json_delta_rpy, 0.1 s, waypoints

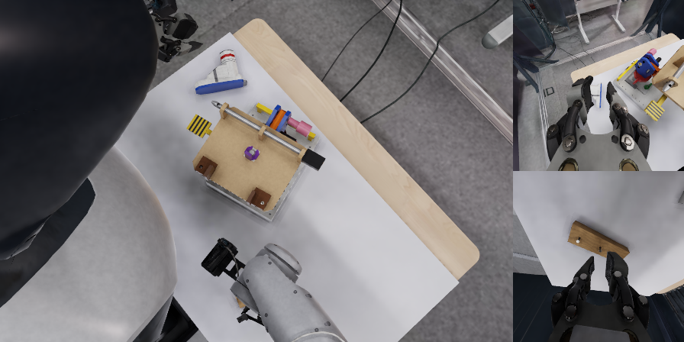R 182 -171 62, 0 1 -100, 98 22 0, 20. L 374 269 250, 80 -37 -47, -42 -91 0, 22. Camera 142 -192 1115, 17 20 -96, 76 -65 0

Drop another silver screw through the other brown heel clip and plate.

{"right": {"position": {"x": -0.1, "y": 0.6, "z": -25.3}, "rotation": {"roll": -0.1, "pitch": 0.0, "yaw": 0.0}}, "left": {"position": {"x": 0.4, "y": -0.1, "z": 0.4}, "grip": 0.19}}
